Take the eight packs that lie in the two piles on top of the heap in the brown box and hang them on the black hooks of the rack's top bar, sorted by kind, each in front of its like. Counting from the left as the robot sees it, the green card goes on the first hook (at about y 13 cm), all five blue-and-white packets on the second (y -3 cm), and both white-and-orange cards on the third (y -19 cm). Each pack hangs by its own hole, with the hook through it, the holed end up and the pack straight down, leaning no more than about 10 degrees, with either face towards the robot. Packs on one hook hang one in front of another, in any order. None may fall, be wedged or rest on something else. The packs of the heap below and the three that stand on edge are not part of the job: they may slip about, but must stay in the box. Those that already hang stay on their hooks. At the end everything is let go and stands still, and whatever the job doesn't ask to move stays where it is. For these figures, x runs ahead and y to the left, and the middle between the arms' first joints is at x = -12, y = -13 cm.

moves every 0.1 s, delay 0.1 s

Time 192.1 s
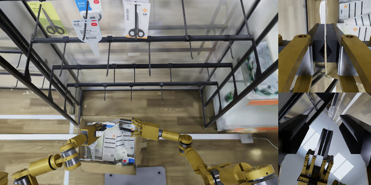C570 R473847334406520526494567426044e583790257 L453846332528585544496547412002e369788260

L506509508509501500499
L504509506508501501499
L508506505508501501499e503504484
L511504503508501500499
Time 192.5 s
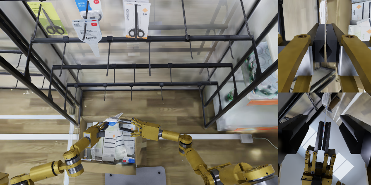C570 R473847334406520526494567426044e583790257 L455848336529578555495559420002e368789255

L514504501508501500499
L510504501507501500499
L515495492504501500499
L519487484
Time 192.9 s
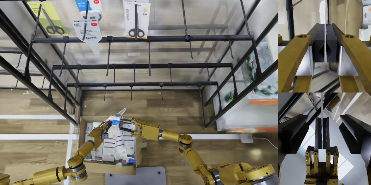C570 R473847334406520526494567426044e583790257 L461847335530572562494567426002e372790250

L525482480
L525480480
L525479480
L525479480
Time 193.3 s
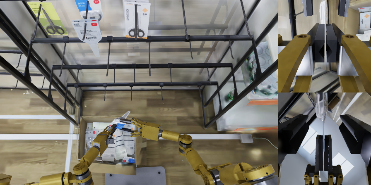C570 R473847334406520526494567426044e583790257 L469840328530572563494567426002e379791247

L516488488
L507496496
hold
hold
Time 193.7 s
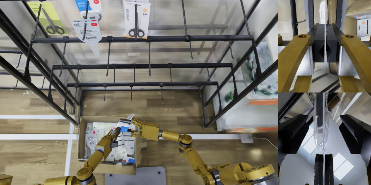C570 R473847334406520526494567426044e583790257 L473837325531572562494567426002e383791246

R500500500500500500460
R500500500500500500460
R500500500500500500468
R500500500500500500487
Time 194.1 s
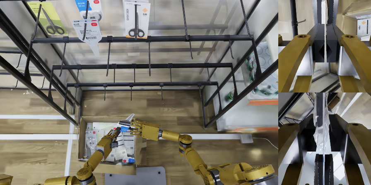C570 R473847334406520526494567426007e583790257 L473837324530572562493567426002e383791246

R500500500500500500494
R500500500500500500494
R500500500500500500494
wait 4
L500500500500500500534
L500500500500500500534
L498496496500500500540
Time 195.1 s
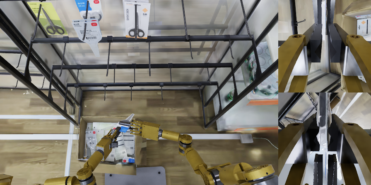C570 R473847334406520526494567426007e583790257 L473837324530572562494567426027e383791246

L496492493500500500533
L496490491500500500521
L496490490500500500509
L498494493
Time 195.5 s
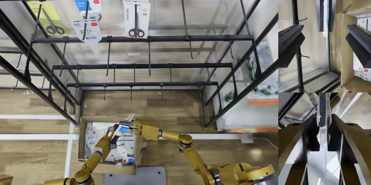C570 R473847334406520526494567426007e583790257 L471833322530572563495567426059e384791243

R500500500479505505494 L500498497493485486532
R500500500457509511494 L500499499487468472532
R500499500453510512494 L500502497485463468522
R500500500453510512494 L501503495484464468505
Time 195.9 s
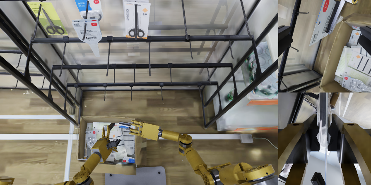C570 R473847334406520526478520405007e583790257 L471831322530571563544549424090e387791234

R500500500453510512494 L501503496484464467500
R500500500453510512494 L501503497484464467500e513495476
R500499500453511512494 L500503496484464468500e512495482
R500500501453511512494 L500501499485464469500
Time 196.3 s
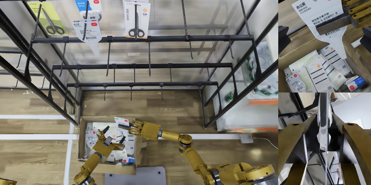C570 R473847334406520526467446422007e583790255 L471832321531571563591497458090e394789223

R495489491475505507494 L499491506492481482500
R491478481496501501494 L498480515498497495500e499506526
R489475476 L496473523e493510544
R488476474e511502472 L496469528503502500500
